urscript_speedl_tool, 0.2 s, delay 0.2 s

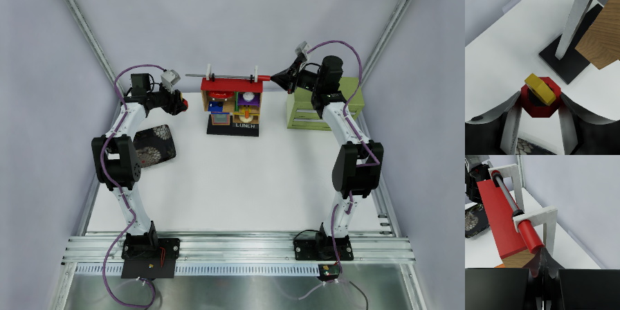R 138 619 688, -86 1 50, 50 1 86, 0. L -216 769 706, 67 46 58, 68 -6 -73, 42. Camera 951, -1 86 51, 100 1 0

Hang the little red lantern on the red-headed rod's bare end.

speedl(in_tool([0.000, 0.000, 0.000, 0.00, 0.00, 0.00]), a=5) # right
rq_move(255) # right
speedl(in_tool([0.058, 0.003, -0.006, -0.01, 0.03, 0.04]), a=5) # left
rq_move(255) # left
